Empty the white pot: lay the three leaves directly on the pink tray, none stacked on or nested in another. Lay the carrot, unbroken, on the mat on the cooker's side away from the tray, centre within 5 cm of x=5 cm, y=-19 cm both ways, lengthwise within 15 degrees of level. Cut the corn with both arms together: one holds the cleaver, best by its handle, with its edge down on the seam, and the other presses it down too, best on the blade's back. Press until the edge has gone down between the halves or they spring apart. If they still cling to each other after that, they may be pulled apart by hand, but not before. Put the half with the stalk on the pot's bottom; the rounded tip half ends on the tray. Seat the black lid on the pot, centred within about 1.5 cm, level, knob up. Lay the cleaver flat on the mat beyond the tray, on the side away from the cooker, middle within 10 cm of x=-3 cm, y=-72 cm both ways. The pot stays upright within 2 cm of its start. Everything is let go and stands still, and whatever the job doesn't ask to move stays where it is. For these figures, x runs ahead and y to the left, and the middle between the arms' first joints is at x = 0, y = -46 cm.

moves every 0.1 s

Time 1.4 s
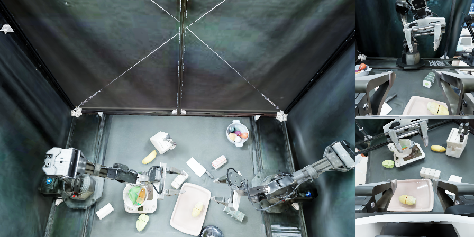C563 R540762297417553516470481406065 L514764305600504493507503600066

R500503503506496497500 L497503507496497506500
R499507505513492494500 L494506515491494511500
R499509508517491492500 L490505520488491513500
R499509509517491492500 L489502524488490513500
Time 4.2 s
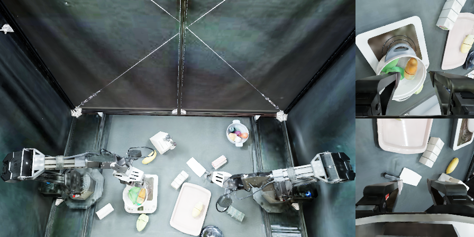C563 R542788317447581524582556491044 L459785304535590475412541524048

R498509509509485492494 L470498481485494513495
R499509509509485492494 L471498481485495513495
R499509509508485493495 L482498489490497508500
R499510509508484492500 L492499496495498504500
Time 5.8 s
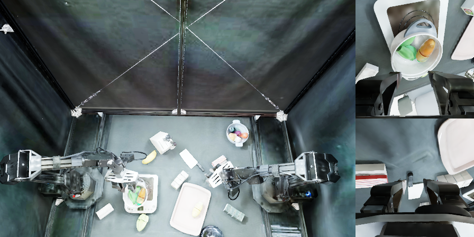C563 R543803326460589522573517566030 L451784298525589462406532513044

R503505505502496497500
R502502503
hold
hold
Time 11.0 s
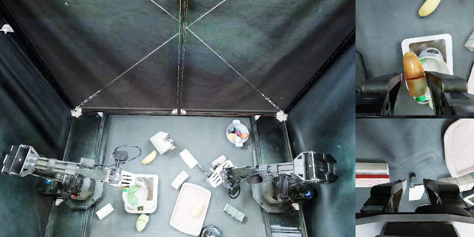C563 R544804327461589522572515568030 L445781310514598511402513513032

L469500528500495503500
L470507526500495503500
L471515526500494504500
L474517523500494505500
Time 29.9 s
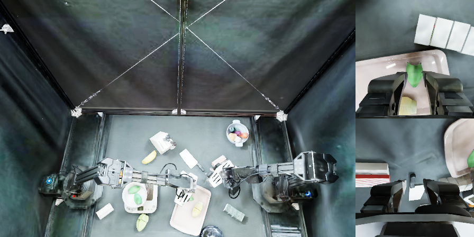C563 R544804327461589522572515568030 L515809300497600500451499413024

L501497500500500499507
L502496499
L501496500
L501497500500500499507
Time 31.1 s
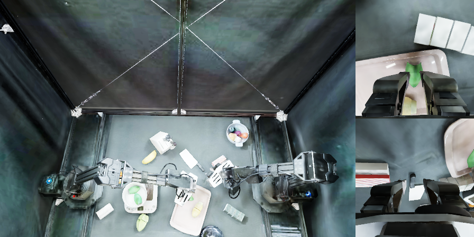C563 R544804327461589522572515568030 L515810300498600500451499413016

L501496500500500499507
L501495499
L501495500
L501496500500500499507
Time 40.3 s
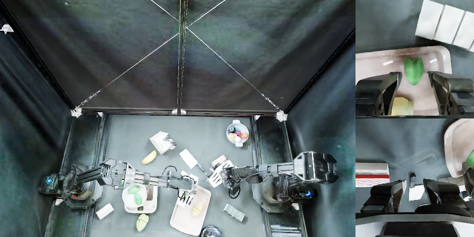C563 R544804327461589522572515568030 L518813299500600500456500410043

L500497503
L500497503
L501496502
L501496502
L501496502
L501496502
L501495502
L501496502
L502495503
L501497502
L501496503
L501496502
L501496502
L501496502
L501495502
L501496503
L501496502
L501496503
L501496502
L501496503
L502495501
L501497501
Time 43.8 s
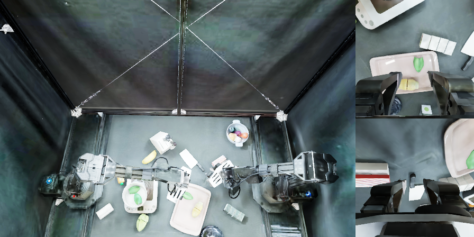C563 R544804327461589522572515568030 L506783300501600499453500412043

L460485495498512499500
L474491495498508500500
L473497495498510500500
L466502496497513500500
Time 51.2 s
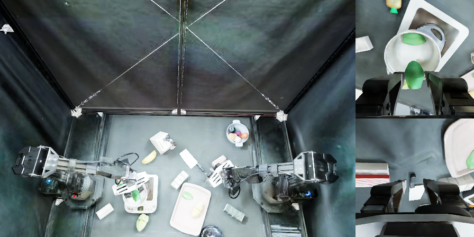C563 R544804327461589522572515568030 L459783296505599485411498455032

L536480483503495502500
L537497479503495502500
L538506479503495502500
L539509479503495502500
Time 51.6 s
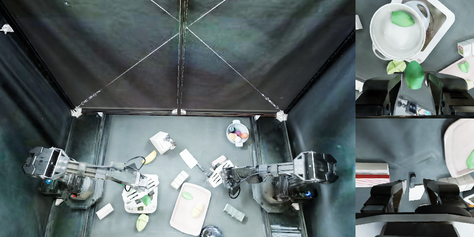C563 R544804327461589522572515568030 L471779290506599489415499447032

L539512479503495502500
L538513479503495502500
L537516480503496503500
L537520480503496503500
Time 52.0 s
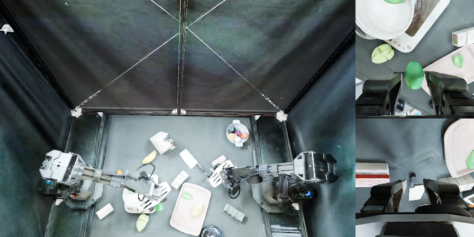C563 R544804327461589522572515568030 L484782284505600493420500440032

L535522480503496503500
L534523480503496503500
L534524480503496503500
L533525481503496503500
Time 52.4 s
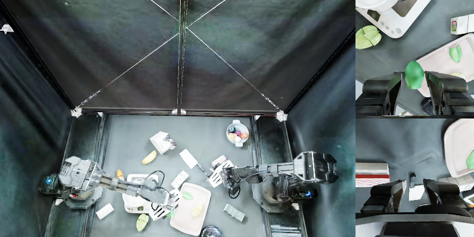C563 R544804327461589522572515568030 L496789279503600496424500435032

L533527482503496502500
L531529481503497502500
L530528481502497502500
L519520486
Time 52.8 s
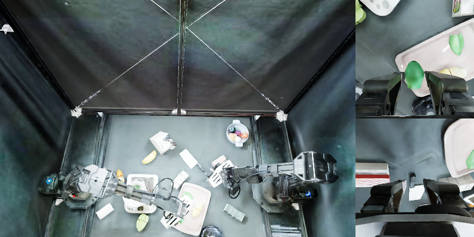C563 R544804327461589522572515568030 L506796274501600499428500430032

L510521491
L506524493
L505526494501500501500
L504523494
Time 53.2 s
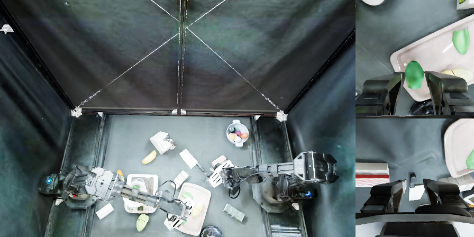C563 R544804327461589522572515568030 L508803273501600499429500430032

L503520493
L502514494
L501513494
L501512495
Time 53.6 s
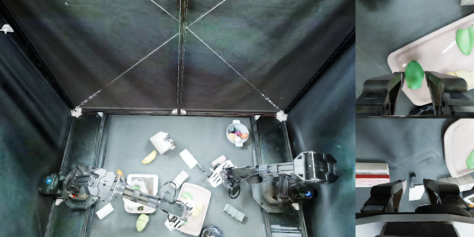C563 R544804327461589522572515568030 L509806272501600500429500429032

L500514495
L499515496
L498516496
L497515496
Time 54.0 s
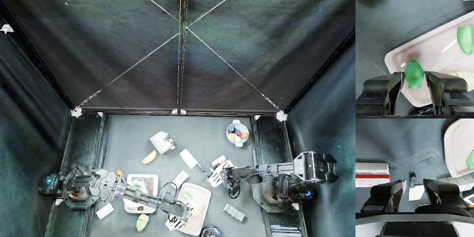C563 R544804327461589522572515568030 L510808272502600499429501429032

L497511496501501502514
L496510497501501502510
L496509496500501502505
L497508496
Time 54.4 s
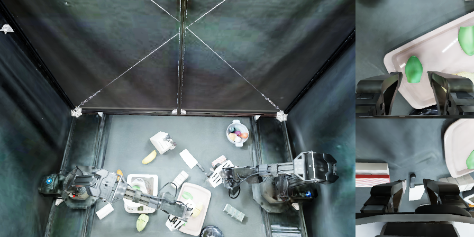C563 R544804327461589522572515568030 L510809272502600500429501429042

L497508496
L496508496
L497508496
L497508496
L497508496
L497508496
L497507496
L497508496
L496508496
L496508495
L496508496
L497508497
L497507496
L496508495
L497508496
L497508496
L497507496
L497507496
L497508496
L498506497
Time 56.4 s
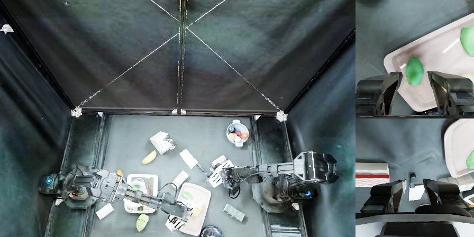C563 R544804327461589522572515568030 L509810272501600500429500429042

L498502496
L499502498
L499502497
L499502498
L498502498
L498503498
L499502498
L498487498
L498470499
L492450501
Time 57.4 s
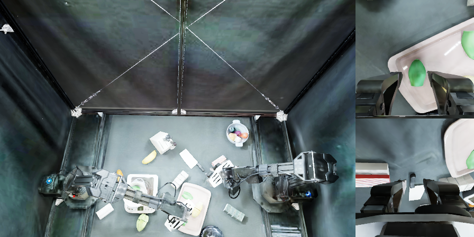C563 R544804327461589522572515568030 L507807272497600500429498429042

L489433504
L483431508500503497500
L478435511500507498500
L475454512500513501500
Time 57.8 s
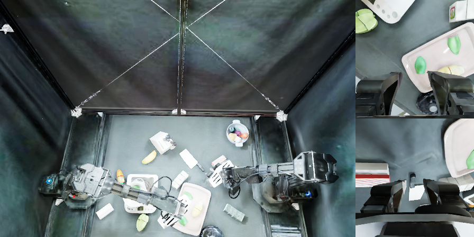C563 R544804327461589522572515568030 L501786274499600500424499435042

L475468513501518502500
L477483515501520502500
L480488515501520502500
L481493514501520502500
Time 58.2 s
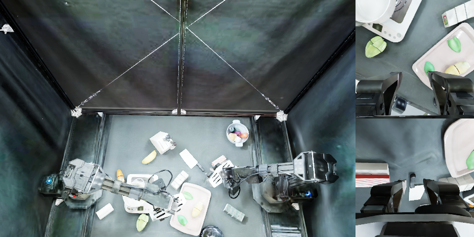C563 R544804327461589522572515568030 L493781278496600501410497457042

L481495514501520502500
L482496513501521502500
L483497513501521502500
L482497513501521503500
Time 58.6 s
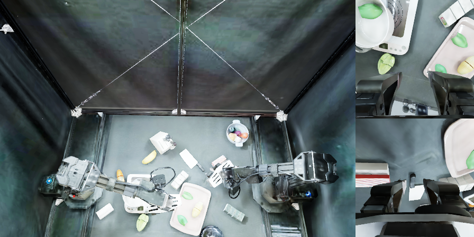C563 R544804327461589522572515568030 L486780281493600503402494483042

L482497513502521503500
L482498514502521502500
L482498514502521502500
L482498513501521502500
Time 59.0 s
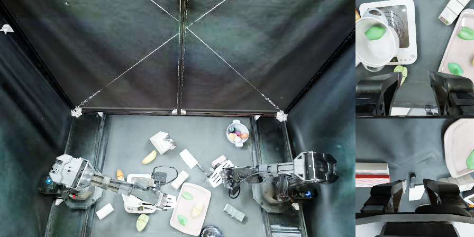C563 R544804327461589522572515568030 L480780285491599507401490511042

L483499513501521502500
L482499513502521502500
L483499513502521502500
L482499512502521502500
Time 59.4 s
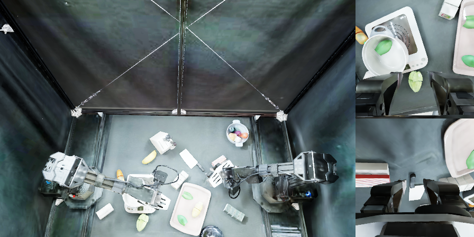C563 R544804327461589522572515568030 L473780289490599511408487537042

L483500511502521503500
L483499510501522503500
L482499511501522502500
L482499511502522502500
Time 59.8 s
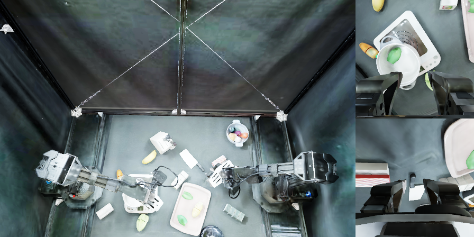C563 R544804327461589522572515568030 L467779293489598514423483561042

L482500511502522502500
L483500509502522502500
L483501510502522502500
L483501510502522503500
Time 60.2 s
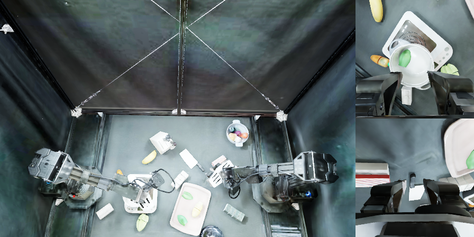C563 R544804327461589522572515568030 L460779296491598518443480580042

L482502510502523503500
L483508509502522503500
L484513509502522502500
L489525507501514501500
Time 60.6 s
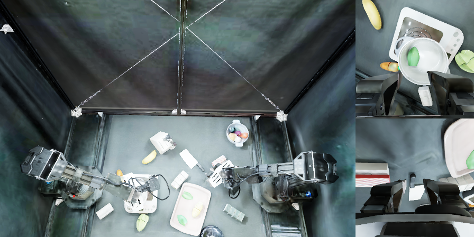C563 R544804327461589522572515568030 L454782299493598521466478592042

L494534504501508501500
L498537505501503500500
L498538506
L498537507
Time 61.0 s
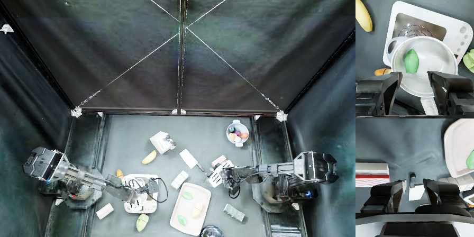C563 R544804327461589522572515568030 L453794300495598521471478593042

L498535508
L498528507
L498523505
L499516501496500500500
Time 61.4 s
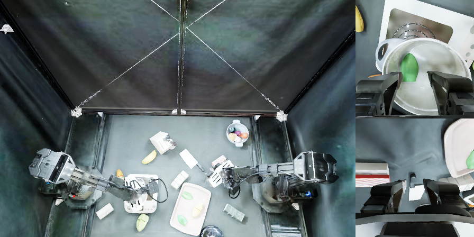C563 R544804327461589522572515568030 L453802301495598521471479593042

L500512498491500499500
L501509496488499498500
L501506494487499497500
L501504493486499496500
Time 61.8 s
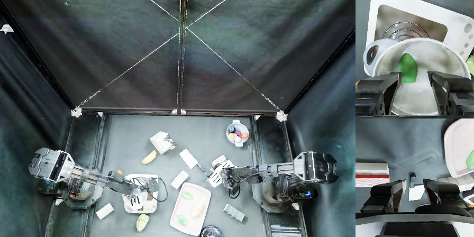C563 R544804327461589522572515568030 L453804299498600507472493596042

L502502492486499495500
L501503492486499496500
L502502491486498496500
L501498493490498498500
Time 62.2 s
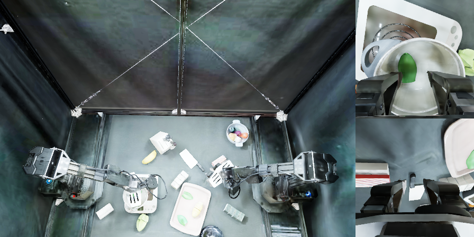C563 R544804327461589522572515568030 L455803297504599490471511595042

L500495496494499500500
L499496500501499502500
L501495505507499503500
L504497507513500503500
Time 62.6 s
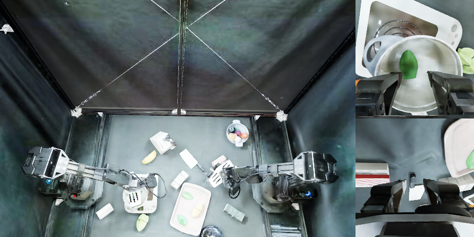C563 R544804327461589522572515568030 L453801297502600493469508595042

L505500508517501504500
L504507506513502504500
L504510504508502503500
L503511504505501501500
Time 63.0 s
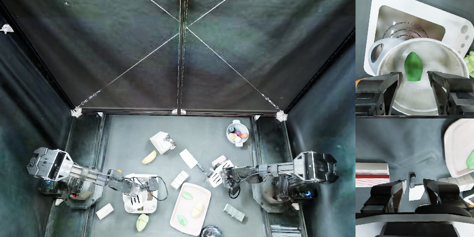C563 R544804327461589522572515568030 L454803299498600506470493595042

L503508502503501501500
L502508500
L500510499
L499511499
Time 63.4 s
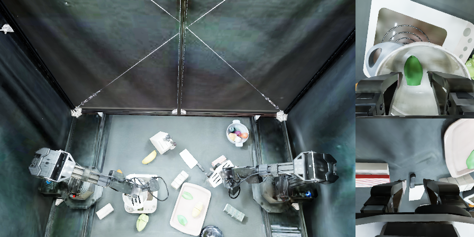C563 R544804327461589522572515568030 L454805300498600508470492595042

L497511500
L496508500501500501495
L497506500501500501495
L497506502501500501495
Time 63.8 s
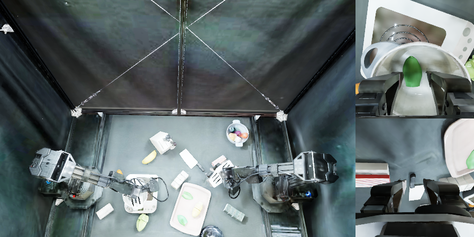C563 R544804327461589522572515568030 L455805299499600508470492595038

L497505501500500502495
L496506502501500502495
L496506502501500502495
L497506501500500502495
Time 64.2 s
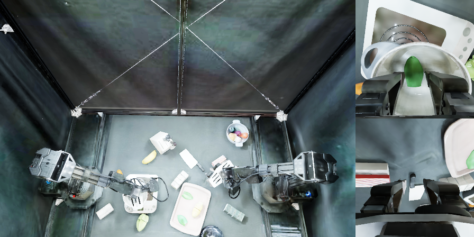C563 R544804327461589522572515568030 L455805299500600508470492595033

L497506501500500502495
L497506501500500502495
L497506502501500502495
L497506502501500502495
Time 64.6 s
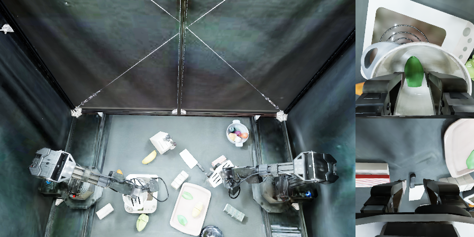C563 R544804327461589522572515568030 L455805299500600508470492595032

L496506501500500502508
L497506501
L497506501
L496506502
L497505502
L496506502
L497506502
L497506502
R495500504 L499499501
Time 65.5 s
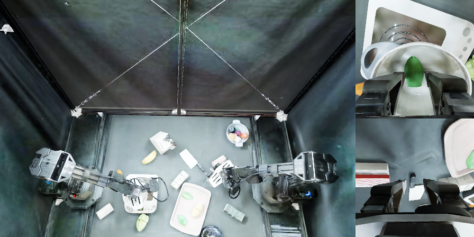C563 R544804327461589522572515568030 L454805299500600508470492595032

R492501507500502500500 L501492499
R489501510 L504478499
R487501510500503501500 L508466497
R488501510500503501500 L508459496
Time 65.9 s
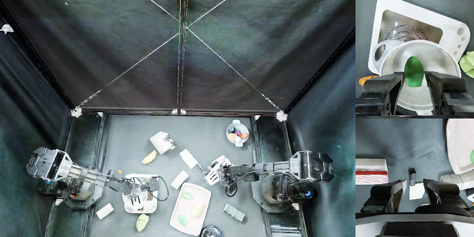C563 R541804330462590523574515566030 L455798299497600508470492595032

R489500509500503501500 L506458496
R490500508 L506459496
R489500508500503500500 L517464494500503499500
R489500508 L528470491499506499500
